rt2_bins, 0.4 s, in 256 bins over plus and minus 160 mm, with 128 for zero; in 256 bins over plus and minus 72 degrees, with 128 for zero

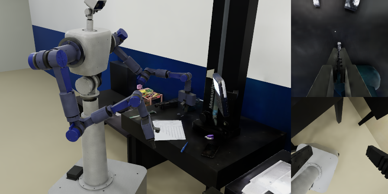R 469 -201 121, 28 11 -95, 35 -94 0, 82. L 512 523 25, -1 0 -100, -85 52 1, 3. Base. Camera 847 -1412 845, -31 89 -34, 94 33 0

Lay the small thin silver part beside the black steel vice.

0 128 128 128 128 128 128 0 129 127 136 128 128 128 255 128 128 128
